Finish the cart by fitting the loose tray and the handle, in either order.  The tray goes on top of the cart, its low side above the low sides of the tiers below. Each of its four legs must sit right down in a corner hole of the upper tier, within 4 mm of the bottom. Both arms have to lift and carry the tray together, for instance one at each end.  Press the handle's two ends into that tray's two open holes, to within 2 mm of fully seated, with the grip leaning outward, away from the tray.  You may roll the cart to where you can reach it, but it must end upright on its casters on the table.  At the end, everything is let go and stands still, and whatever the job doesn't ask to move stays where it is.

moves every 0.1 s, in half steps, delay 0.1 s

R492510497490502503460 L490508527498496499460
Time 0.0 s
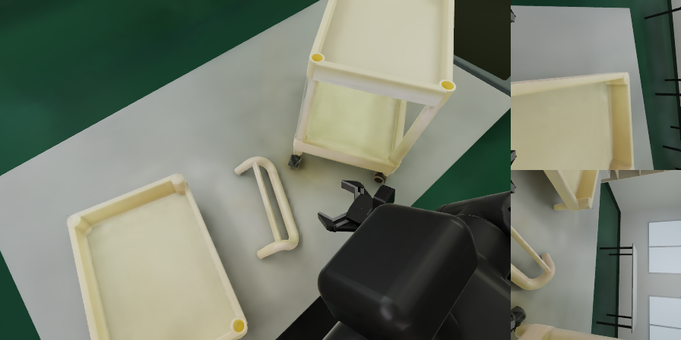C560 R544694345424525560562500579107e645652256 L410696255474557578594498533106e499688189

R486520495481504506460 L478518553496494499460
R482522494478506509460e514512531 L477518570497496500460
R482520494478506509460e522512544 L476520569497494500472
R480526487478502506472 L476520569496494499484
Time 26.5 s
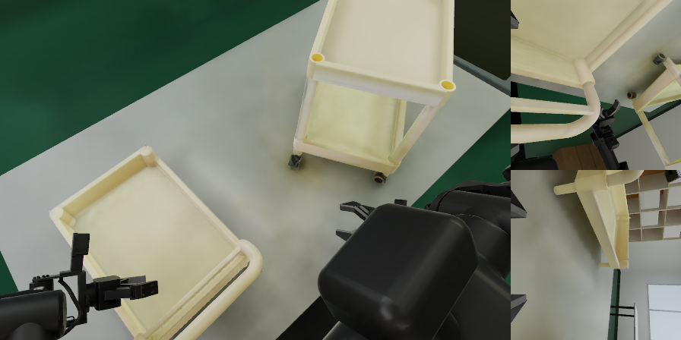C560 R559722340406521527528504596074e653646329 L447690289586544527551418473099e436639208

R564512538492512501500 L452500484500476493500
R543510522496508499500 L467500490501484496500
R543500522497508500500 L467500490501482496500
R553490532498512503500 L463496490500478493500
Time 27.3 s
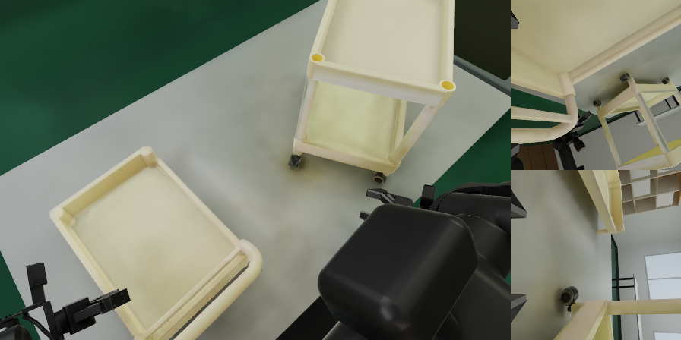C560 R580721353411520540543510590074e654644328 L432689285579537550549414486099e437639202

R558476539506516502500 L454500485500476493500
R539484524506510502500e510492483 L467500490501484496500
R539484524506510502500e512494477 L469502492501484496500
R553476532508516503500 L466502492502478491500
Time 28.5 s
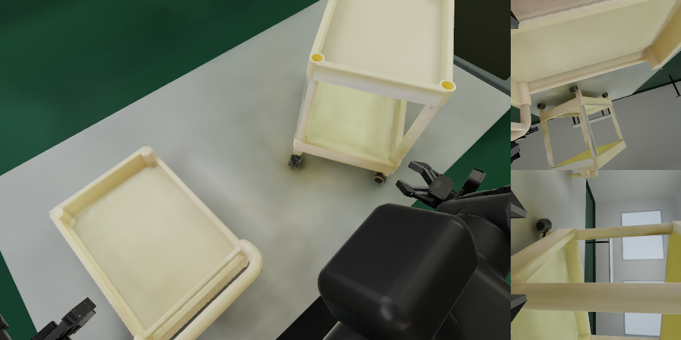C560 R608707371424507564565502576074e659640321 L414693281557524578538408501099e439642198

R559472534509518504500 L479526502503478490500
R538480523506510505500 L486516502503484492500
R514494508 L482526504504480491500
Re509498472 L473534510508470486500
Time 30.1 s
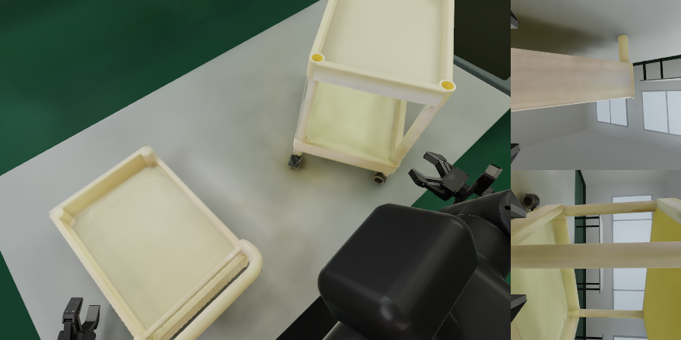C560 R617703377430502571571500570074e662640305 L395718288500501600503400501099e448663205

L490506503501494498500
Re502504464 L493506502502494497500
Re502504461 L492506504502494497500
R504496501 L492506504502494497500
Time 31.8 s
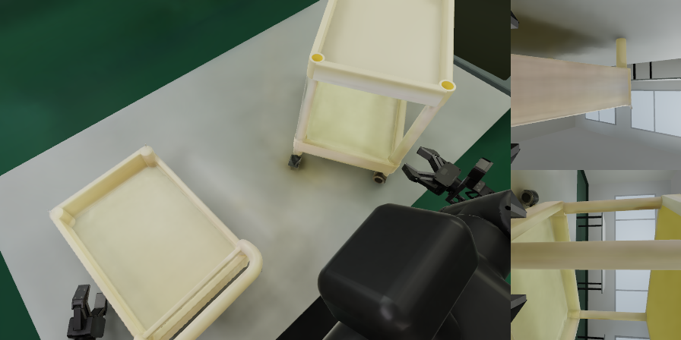C560 R613703382430504571571500570074e662641303 L397721297493500600500400500099e450667208

R468498533 L513498520
R472498527 L504500508
R479498522
R489498512500500500460 L498500499500498500460
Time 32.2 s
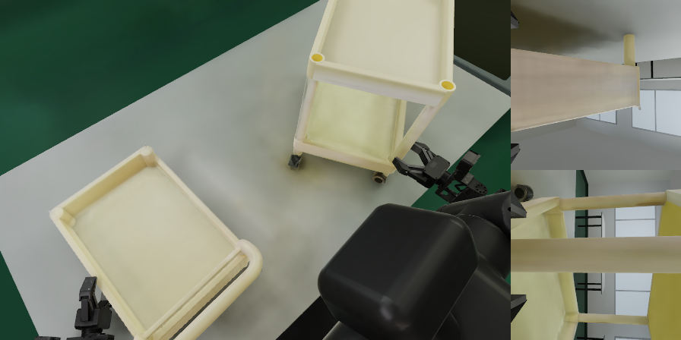C560 R607703387430503571571500570074e662642306 L399721301494499600500400499099e451668207

R494498505500500500460e499502494 L497500500500498500460
R499498502500500500460e500502493 L498500499500500500460
R502498501500502500460 L500506497497500500460
R500498503500502500467 L500506497497500500460
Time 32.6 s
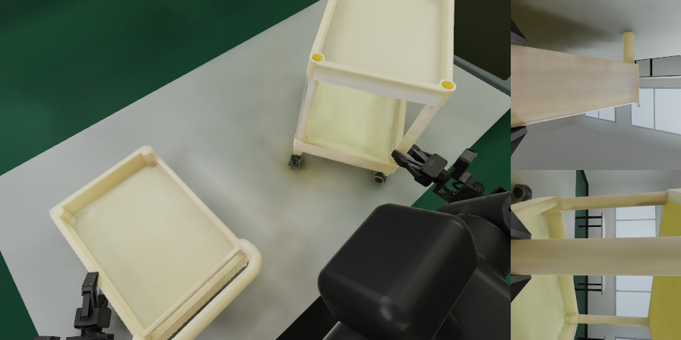C560 R606703388430504571571500570032e661643306 L399720301493498600500400498076e451668207

R500498503500500500468 L500506497497500500460
R500498503500500500468 L500506497
R496498502500498500490 L500506497
R492498501500494500490 L500506497
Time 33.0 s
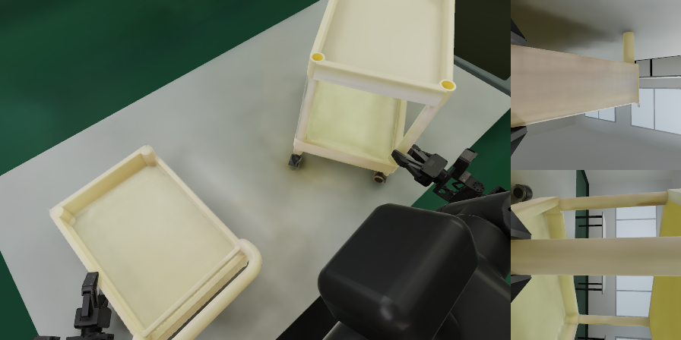C560 R606703388430504571571500570033e661643306 L399720301493498600500400498076e451668207

R483498502502488501490 L500506497
R476498502502484501490 L500506497
R469498502500480500490 L500506497
R469500502500478500490 L500506497
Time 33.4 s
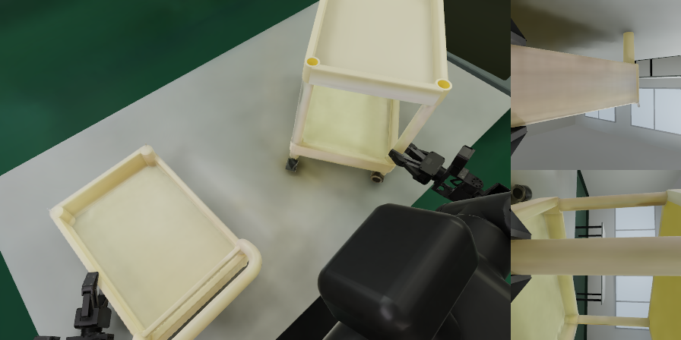C560 R603703388424504565565500576033e661643309 L399720301493498600500400498076e451668207

R465500504500474500490 L500506497
R459498504502470501490 L500506497
R453498502502466501490 L500506497
R449500502500464500490 L500506497
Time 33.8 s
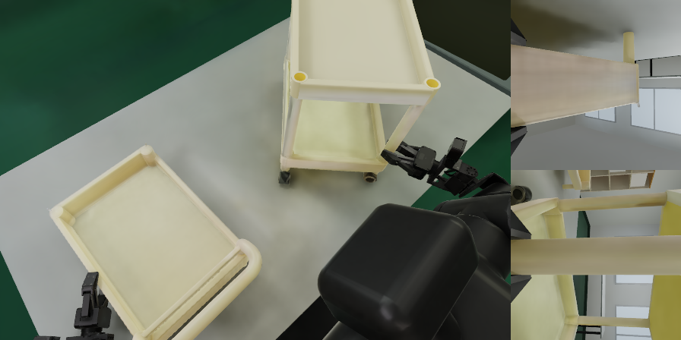C560 R596703389413503549549500587033e659644315 L399720301493498600500400498076e451668207

R450500503501464498490 L500506497
R452500504501464498490 L500506497
R472500504500478500490 L500506497
R476500505500482500490 L500506497
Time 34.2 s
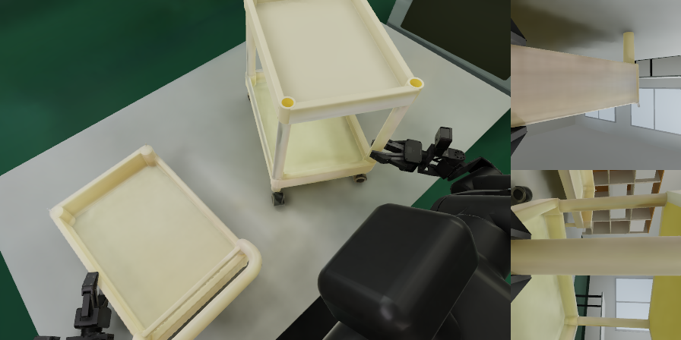C560 R587703388403504525525500597033e655647322 L399720301493498600500400498076e451668207

R478500503500480500490 L500506497
R478500503500484500490 L500506497
R480500500500484500490 L500506497
R483500502500486500490 L500506497
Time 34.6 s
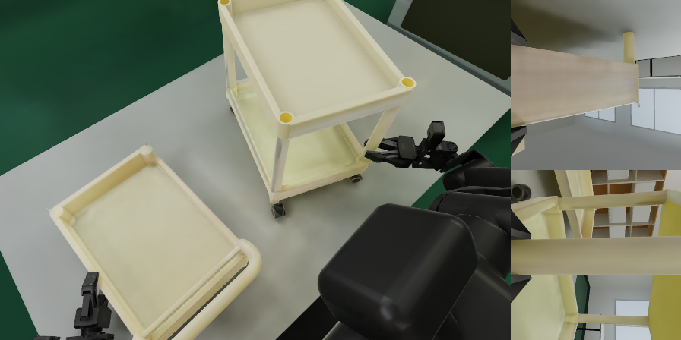C560 R583703388401503512512500599033e653649326 L399720301493498600500400498076e451668207

R483500502500486500490 L500506497
R489500502500492500490 L500506497
R492500501500494500490 L500506497
R492500501500494500490 L500506497
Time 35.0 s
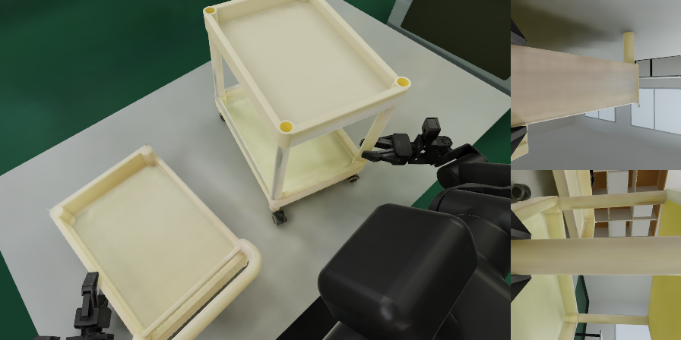C560 R580703388400503504504500600033e651651328 L399720301493498600500400498076e451668207

R488500499500492500490 L500506497
R490500500500492500490 L500506497
R492500501500492500490 L500506497
R492500501500494500490 L500506497
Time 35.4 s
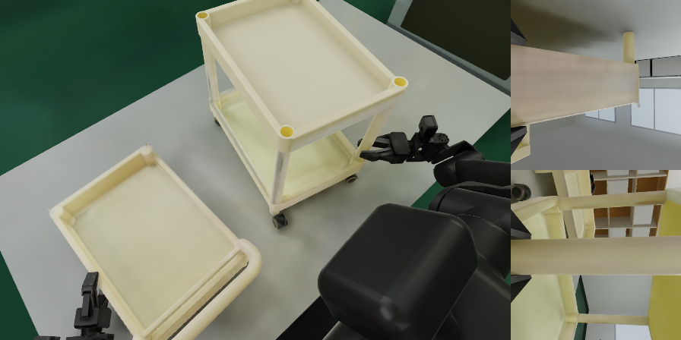C560 R578703388400503499499500600033e649652329 L399720301493498600500400498076e451668207

R494500501 L500506497
L500506497
L500506497
L500506497
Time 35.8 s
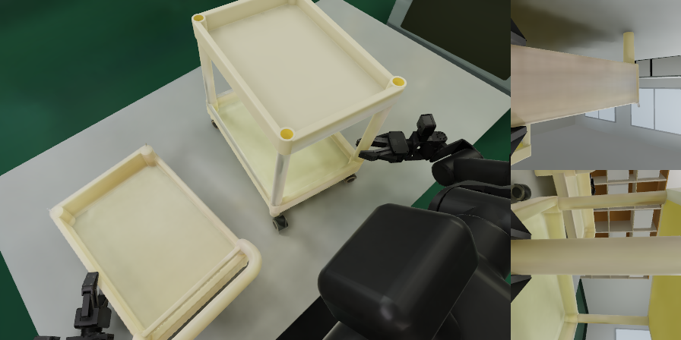C560 R577703388400503497497500600033e649653330 L399720301493498600500400498076e451668207

L500506497
L500506497
L500506497
L500506497
L500506497
L500506497
L500506497
L500506497
L500506497
R500502500500500500528 L500506497
R500502500500500500528 L500506497
R500502500500500500524 L500506497
R501502498501500498507 L500506497
L500506497
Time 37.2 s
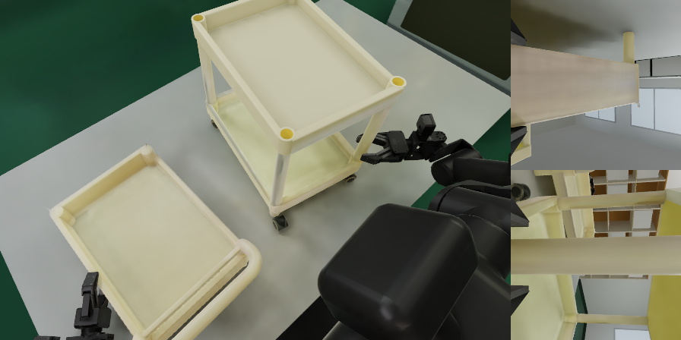C560 R577703388400503497497500600058e649653330 L399720301493498600500400498076e451668207

L500506497
L500506497
R527498500500498500516 L500506497
R556498502500498500516 L500506497
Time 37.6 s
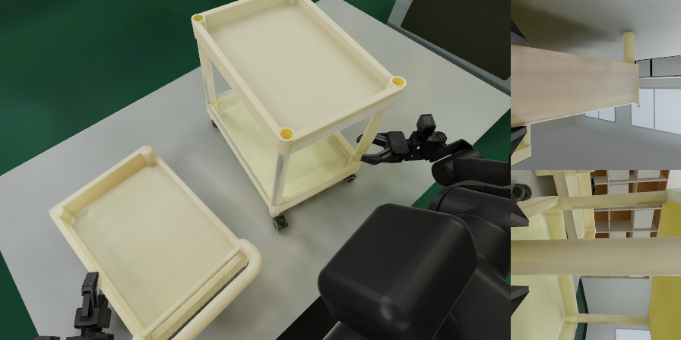C560 R578703388400503496496500600061e649653330 L399720301493498600500400498076e451668207

R568500493501502498510 L500506497
R564502478502502497500 L500506497
R536506452505498494500 L500506497
R509506434507498490500 L500506497
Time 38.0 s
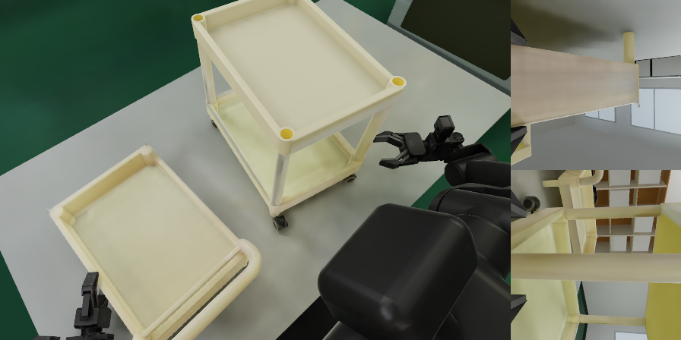C560 R589703384400505496496498600074e651651327 L399720301493498600500400498076e451668207

R496504422507496490500 L500506497
R500504450502496494500 L500506497
R499504452502496494500 L500506497
R493502440508496493500 L500506497
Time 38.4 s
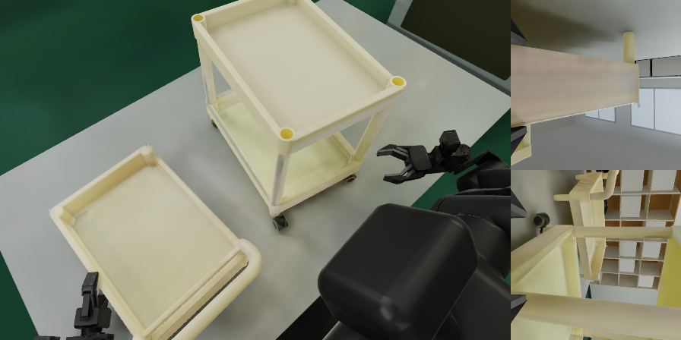C560 R589704373401510494494494600074e656644324 L399720301493498600500400498076e451668207

R496504425506494492500e518474476 L500506497
R499502454e513486480 L500506497
R500500457504500498500 L500506497
R494502441508498493500 L500506497
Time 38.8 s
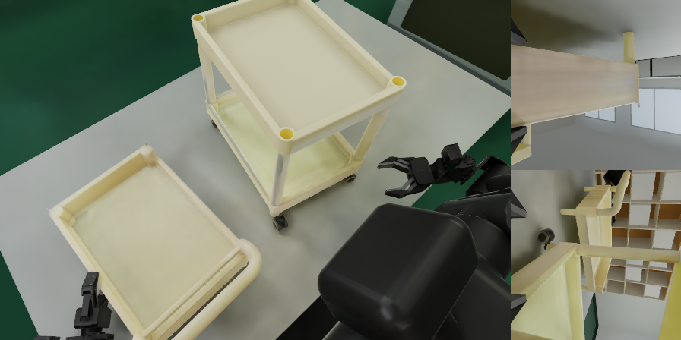C560 R588704361401515492490490599074e659639321 L399720301493498600500400498076e451668207

R495502426506496492500 L500506497
R498498456 L500506497
R495500456505498496500 L500506497
R486504442512498494500 L500506497
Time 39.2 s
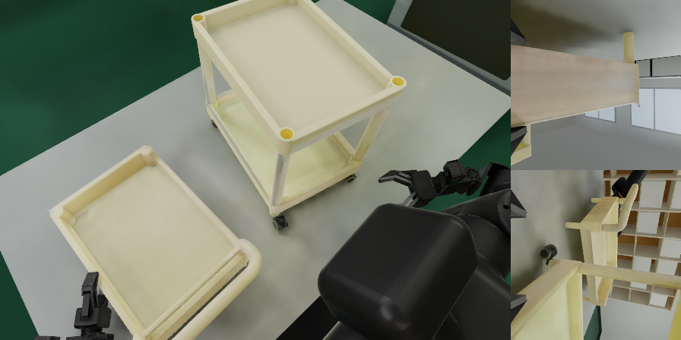C560 R587705349403520490487486598074e661636316 L399720301493498600500400498076e451668207

R486504432512498494500 L500506497
R492500461507500498500 L500506497
R476502472511500498500 L500506497
R456510462521498498500 L500506497
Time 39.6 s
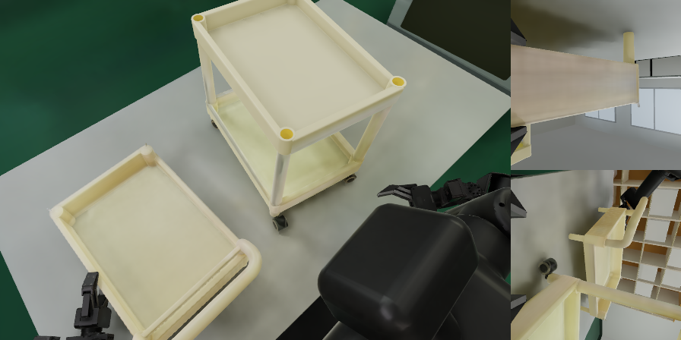C560 R584706338404524489484479596074e663635308 L399720301493498600500400498076e451668207

R449506462523500502500 L500506497
R440506480525502504500 L500506497
R430508493526502505500 L500506497
R437504500524500508500 L500506497
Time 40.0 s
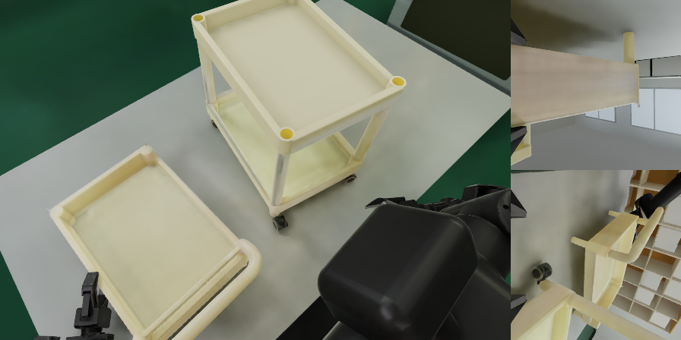C560 R573709331404526492482463591074e663641297 L399720301493498600500400498076e451668207

R437506500524500508500 L500506497
R430510503527502508500 L500506497
R436506502522502507500 L500506497
R435506504522500507500 L500506497
